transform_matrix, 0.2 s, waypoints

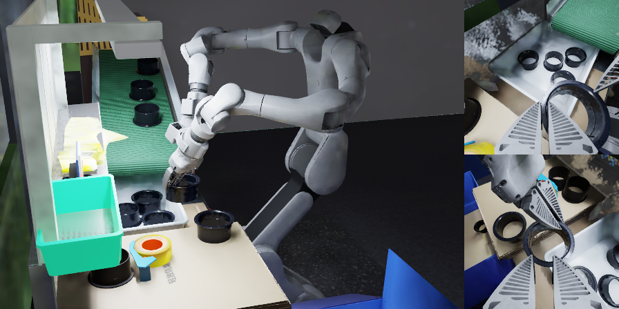R 519 87 304, 25 41 -88, 82 -57 -3, 34. L 608 148 267, 28 -51 -81, -88 -48 -1, 11. Camera 944 1695 945, -31 -89 -34, -94 33 0
right matrix: 0.515 0.820 0.252 0.519 0.710 -0.572 0.410 0.087 0.480 -0.032 -0.877 0.304; gripper: 0.034
left matrix: 0.386 -0.878 0.283 0.608 -0.716 -0.479 -0.508 0.148 0.581 -0.007 -0.814 0.267; gripper: 0.011

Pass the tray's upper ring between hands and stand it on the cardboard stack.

right matrix: 0.582 0.760 0.289 0.530 0.661 -0.649 0.376 0.056 0.474 -0.028 -0.880 0.305; gripper: 0.036
left matrix: 0.428 -0.852 0.303 0.598 -0.695 -0.524 -0.492 0.182 0.578 0.000 -0.816 0.263; gripper: 0.000
